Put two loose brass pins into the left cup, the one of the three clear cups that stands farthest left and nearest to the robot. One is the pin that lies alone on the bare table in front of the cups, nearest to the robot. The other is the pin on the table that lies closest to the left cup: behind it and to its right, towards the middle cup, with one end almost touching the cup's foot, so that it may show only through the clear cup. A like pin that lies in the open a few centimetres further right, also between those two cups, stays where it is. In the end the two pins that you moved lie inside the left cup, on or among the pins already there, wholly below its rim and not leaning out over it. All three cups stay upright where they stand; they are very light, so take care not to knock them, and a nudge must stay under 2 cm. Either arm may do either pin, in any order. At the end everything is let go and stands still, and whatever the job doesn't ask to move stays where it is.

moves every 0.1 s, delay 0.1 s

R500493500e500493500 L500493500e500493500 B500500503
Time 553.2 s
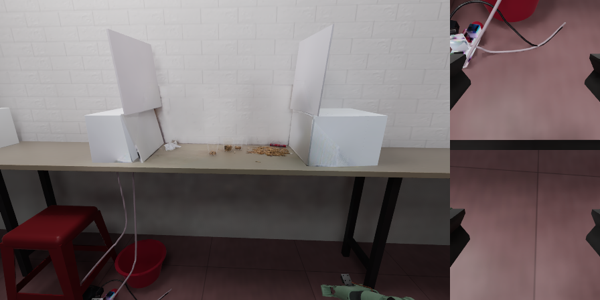C517 R608689412500566575600498502077e612647271 L390702398501567574600500499078e385649258 E500517

R504487500e501486500 L504486501e501486500
R504483499e501482499 L504483501e501483500
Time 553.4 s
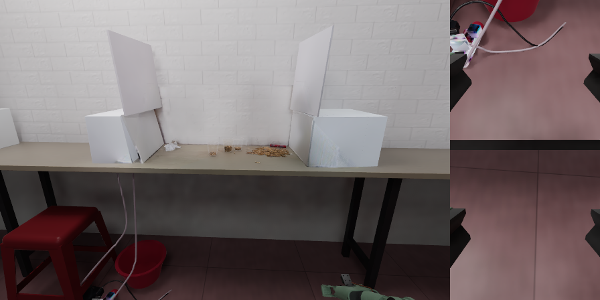C517 R608689412500566575600498502077e612648271 L390702398501567574600500499077e385650258 E500517

R502483499e501482499 L503482500e501482500
R502484500e501483500 L503482500e501483500
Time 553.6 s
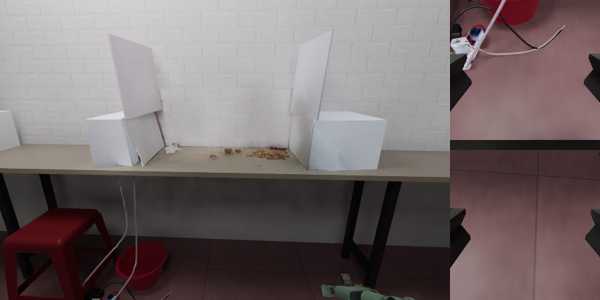C517 R608689412500566575600498502077e612648271 L390702398501567574600500499077e385650258 E500517

R503483500e500483500 L503482501e500483500
R503483499e500483500 L503482501e500483500
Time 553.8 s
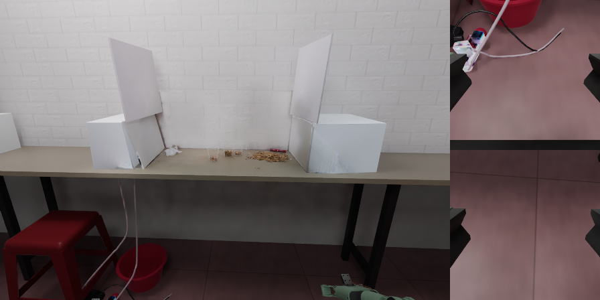C517 R608689412500566575600498502077e612648271 L390702398501567574600500499077e385650258 E500517

R502483500e501482500 L502482501e501482500
R502483500e501482500 L502483500e501482500
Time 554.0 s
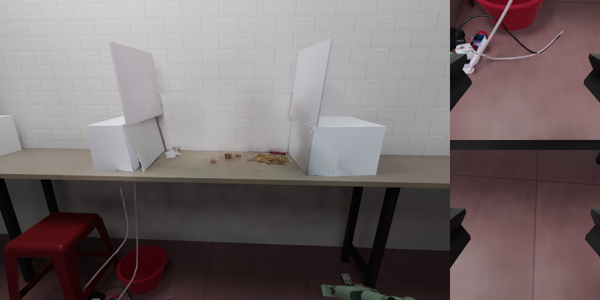C517 R608689412500566575600498501077e612648271 L390702398501567574600500499077e385650258 E500517

R502483500e501482500 L503482500e500482500
R502484499e501483499 L503482501e501483500
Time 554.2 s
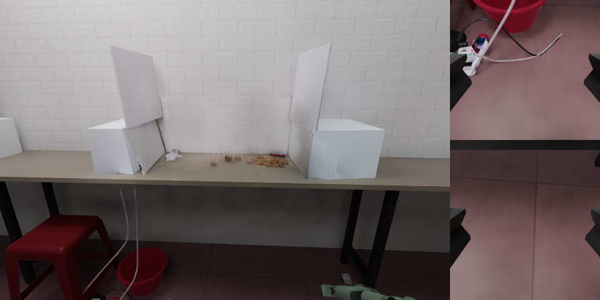C517 R608689412500566575600498501077e612648271 L390702398501567574600500499077e385650258 E500517

R503483499e500483499 L503482501e501483500
R502483500e500483500 L503482500e500483500
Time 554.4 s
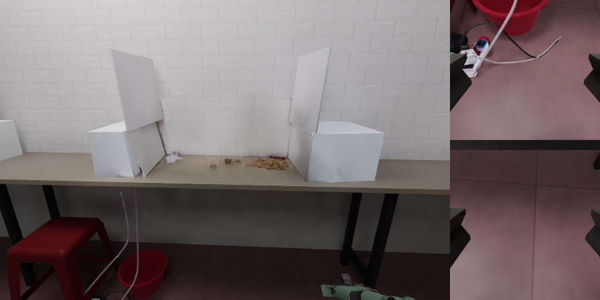C517 R608689412500566575600498501077e612648271 L390702398501567574600500499077e385650258 E500517

R502483500e501482500 L502483500e500482500
R503483500e501482499 L502483501e501482500
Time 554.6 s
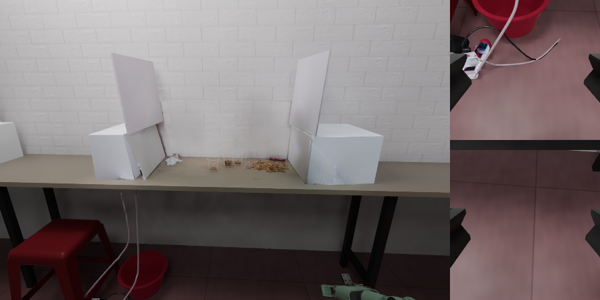C517 R608689412500566575600498501077e612648271 L390702398501567574600500499077e385650258 E500517

R502483500e501483500 L503482501e501483501
R502483499e501483500 L503482501e501483500
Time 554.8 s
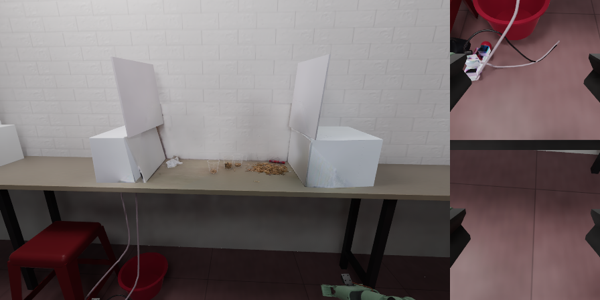C517 R608689412500566575600498501077e612648271 L390702398501567574600500499077e385650258 E500517

R502484499e500482499 L503482500e501482500
R502483500e500482500 L502482500e500482500
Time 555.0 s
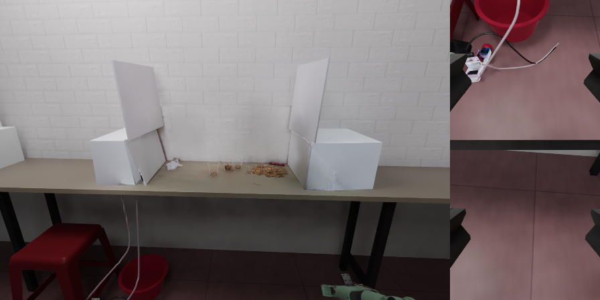C517 R608689412500566575600498501077e612648271 L390702398501567574600500499077e385650258 E500517

R502483500e501483500 L502483501e500483500
R503483500e501483500 L503482501e501483500
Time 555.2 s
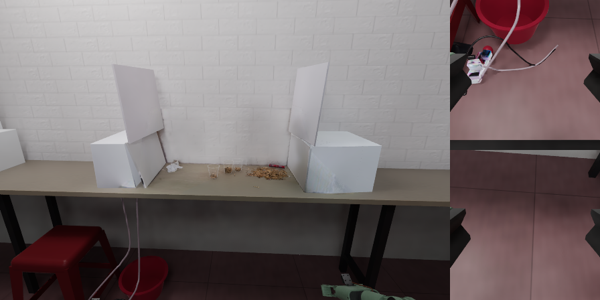C517 R608689412500566575600498502077e612648271 L390702398501567574600500499077e385650258 E500517

R503483499e500483499 L503482500e501483500
R502483499e500482499 L503482501e500482500
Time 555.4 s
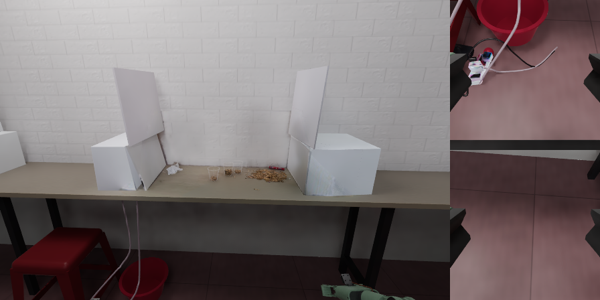C517 R608689412500566575600498502077e612648271 L390702398501567574600500499077e385650258 E500517

R502484500e501482500 L502482501e500482500
R502483500e501482500 L502482501e501483500
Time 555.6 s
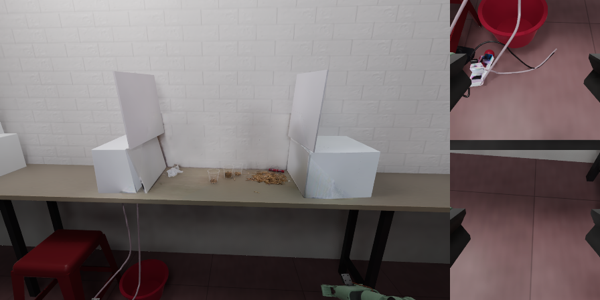C517 R608689412500566575600498502077e612648271 L390702398501567574600500499077e385650258 E500517

R502483500e501483500 L503483500e501483500
R502483500e501483500 L503483500e501483500
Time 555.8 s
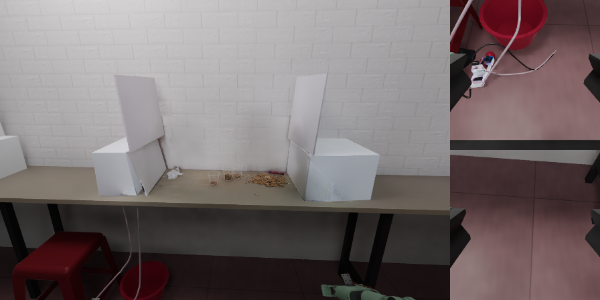C517 R608689412500566575600498502077e612648271 L390702398501567574600500499077e385650258 E500517

R502484499e500483499 L503482501e500482500
R503484499e500482499 L503482501e500482500
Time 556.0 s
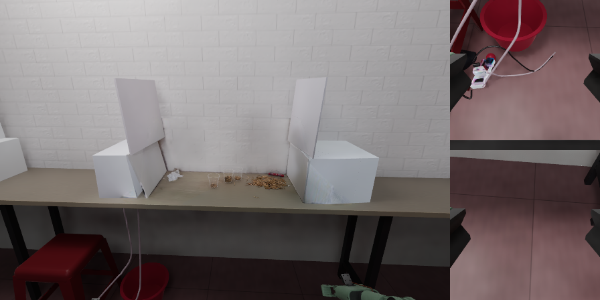C517 R608689412500566575600498502077e612648271 L390702398501567574600500499077e385650258 E500517

R503483500e501482500 L502482500e501483500
R502483500e501483500 L503482500e501483500
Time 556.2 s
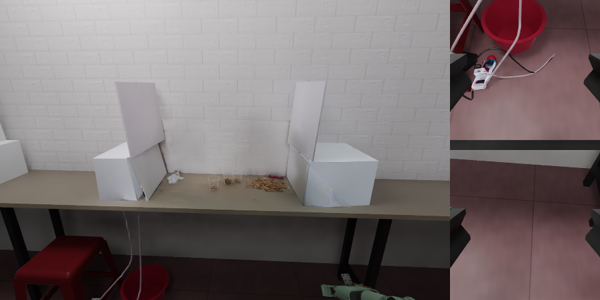C517 R608689412500566575600498502077e612648271 L390702398501567574600500499077e385650258 E500517

R502483500e501483500 L503482501e501483500
R502483500e500482500 L503483501e501482500
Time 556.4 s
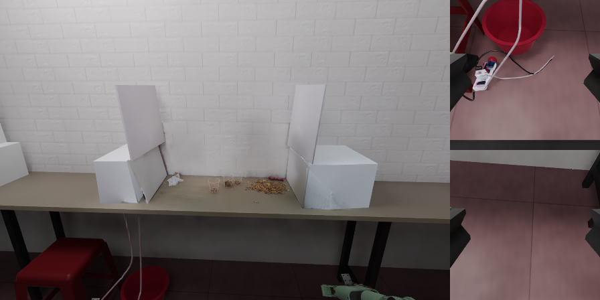C517 R608689412500566575600498502077e612648271 L390702398501567574600500499077e385650258 E500517

R502483499e500482499 L503483500e500482500
R502483499e501483499 L502482500e500483500
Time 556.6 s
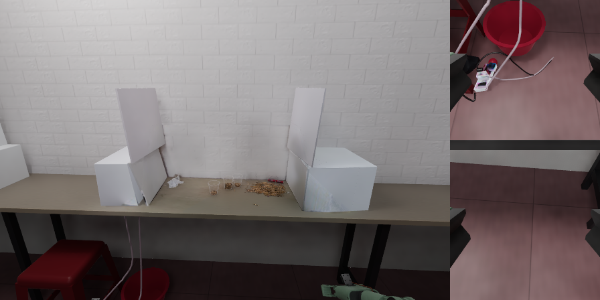C517 R608689412500566575600498502077e612648271 L390702398501567574600500499077e385650258 E500517

R502483500e501483500 L502482501e501483500
R503483500e501482500 L503482501e501482501
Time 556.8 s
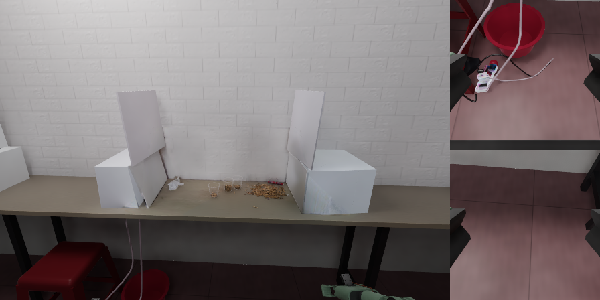C517 R608689412500566575600498502077e612648271 L390702398501567574600500499077e385650258 E500517

R503483499e501482499 L503482500e501482500
R502489499e500488500 L503488500e500488500
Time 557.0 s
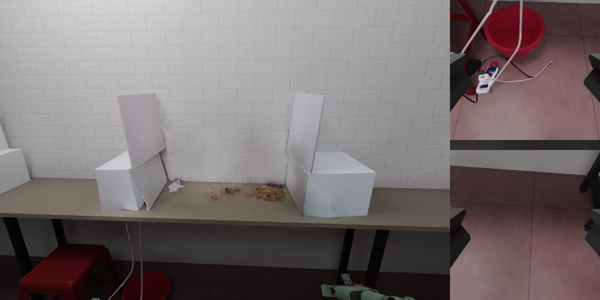C517 R608689412500566575600498502077e612648271 L390702398501567574600500499077e385650258 E500517

R502496500e500495500 L503495501e500495500
R502500500e501498500 L502499501e501499500
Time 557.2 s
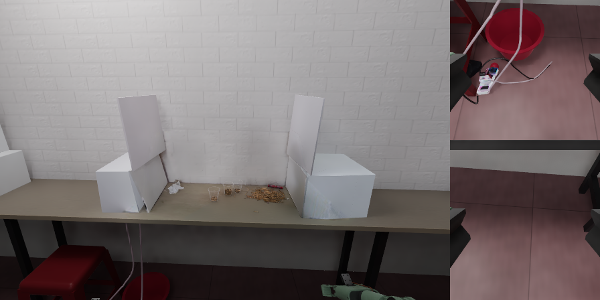C517 R608689412500566575600498502077e612648271 L390702399501567575600500499077e385650258 E500517

R502500500e501498500 L502499500e501499500
R503500500e500499500 L503499500e501499500
R503500500e500499499 L503500501e501499500
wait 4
L501492498499502501475
L501484496498504502475
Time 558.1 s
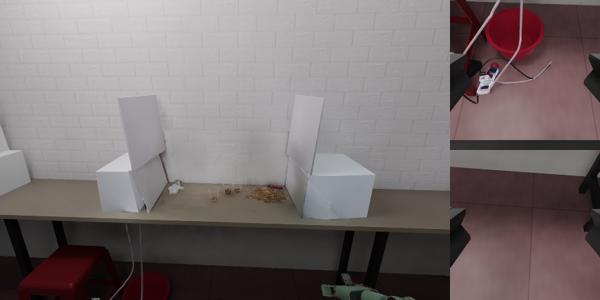C517 R608689412500566575600498501077e612648271 L391701398502568574600499498072e384650258 E500517

L501470492494511505481
L502459489491516507500e450486525
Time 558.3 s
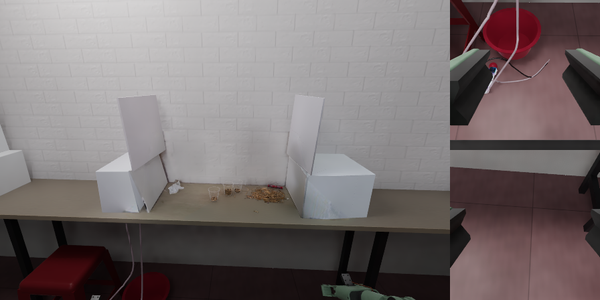C517 R608689412500566575600498501077e612648271 L391695396505571570599503490047e378648261 E500517

L502451488488522510505
L502447486484528513500
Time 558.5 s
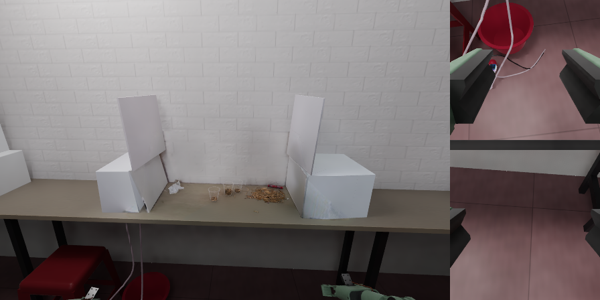C517 R608689412500566575600498501077e612648271 L392685393511577562596508473050e366643270 E500517

L501445488484529514500
L501447489484529514500
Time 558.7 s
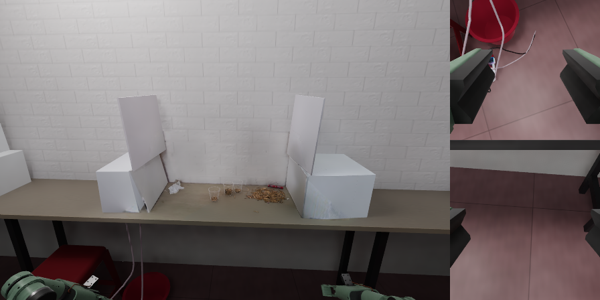C517 R608689412500566575600498501077e612648271 L393674390515586549586513450050e356635284 E500517

L501447490484528513500
L502446490485528513500
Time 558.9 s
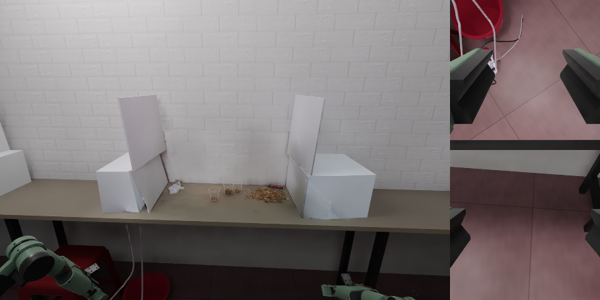C517 R608689412500566575600498501077e612648271 L394663387515593534571513431050e351624300 E500517

L503444489485529513500
L503442488484529512500
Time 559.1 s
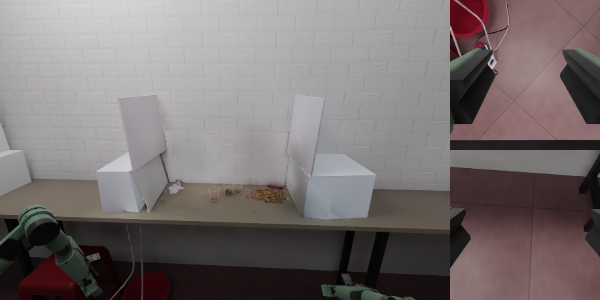C517 R608689412500566575600498501077e612648271 L395652384512598519552510415050e352613314 E500517

L503445490487523510500
L503449491491518508500
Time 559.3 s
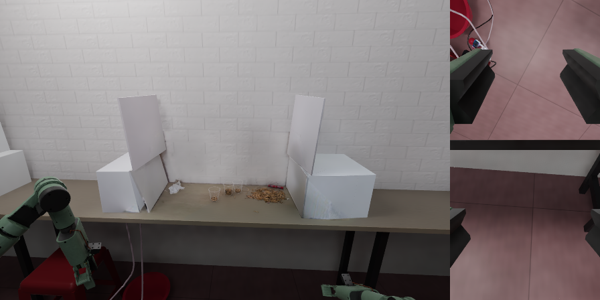C517 R608689412500566575600498501077e612648271 L395640381506600507534505406050e355603325 E500517

L503464493494512505500
L502476497497506503500
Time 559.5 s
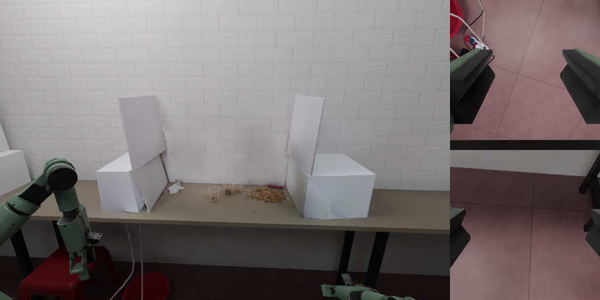C517 R608689412500566575600498501077e612648271 L395632379502600502525501403050e358597331 E500517

L500489498499503502500
L501497500
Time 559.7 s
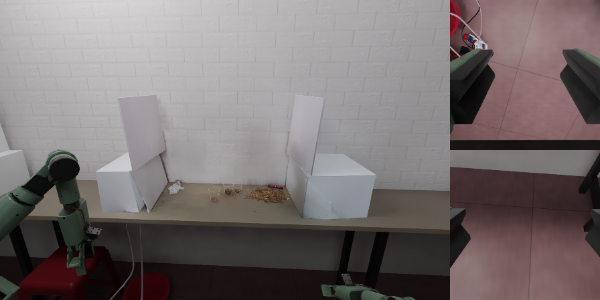C517 R608689412500566575600498501077e612648271 L395629379500600501522501403050e359594332 E500517

hold
hold
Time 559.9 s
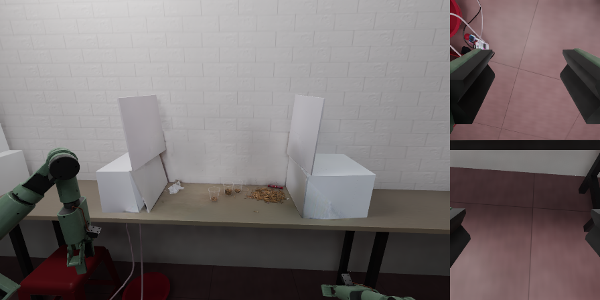C517 R608689412500566575600498501077e612648272 L395629379500600501522501403050e359594333 E500517

hold
B505499494
B510498489
B514497484
B518496482
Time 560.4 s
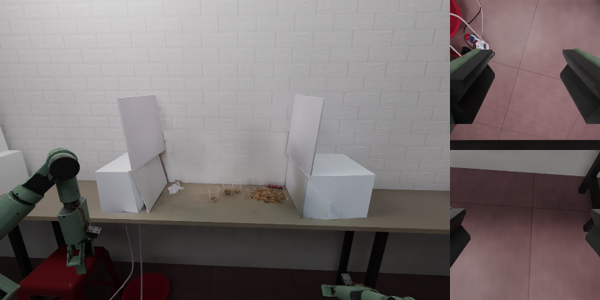C517 R608689412500566575600498501077e613648271 L395629379500600501522501403050e359594333 E500517

B519495480
B519495479
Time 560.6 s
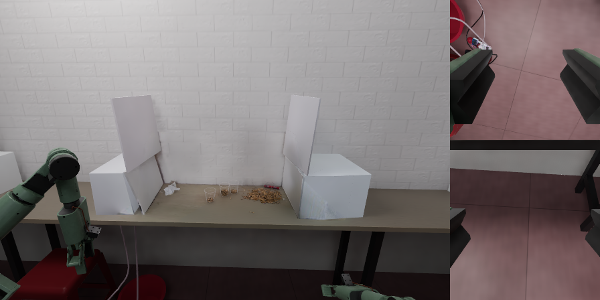C517 R608689412500566575600498501077e612648271 L395629379500600501522501403050e359594333 E500517

B519495479
B519495479
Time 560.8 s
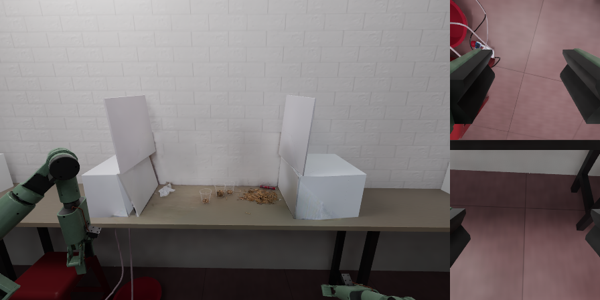C517 R608689412500566575600498501077e612648271 L395629379500600501522501403050e359594333 E500517

B519495479
B519495479
